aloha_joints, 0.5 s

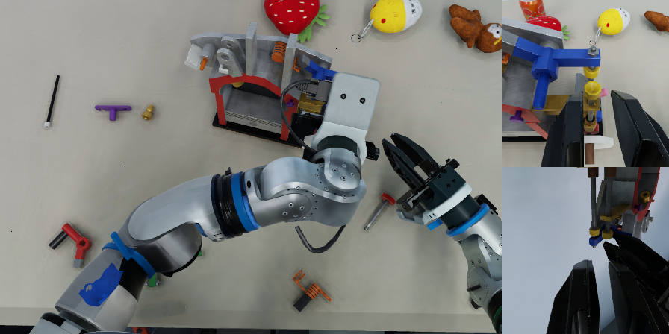R joints -40 -84 75 10 -78 48 -42, 314 -233 149, 78 62 8, -63 78 2, 15. L joints -86 -2 -53 28 -88 30 77, 359 -162 174, 85 -21 -48, -24 -97 -1, 21. Camera 80 -42 663, 36 0 -93, 0 -100 0
[-1.495, -0.030, -0.929, 0.481, -1.529, 0.515, 1.344, 0.25, -0.689, -1.459, 1.307, 0.171, -1.362, 0.834, -0.742, 0.18]

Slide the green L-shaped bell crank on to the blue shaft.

[-1.478, -0.014, -0.902, 0.361, -1.576, 0.538, 1.465, 0.23, -0.689, -1.459, 1.307, 0.171, -1.362, 0.834, -0.742, 0.18]
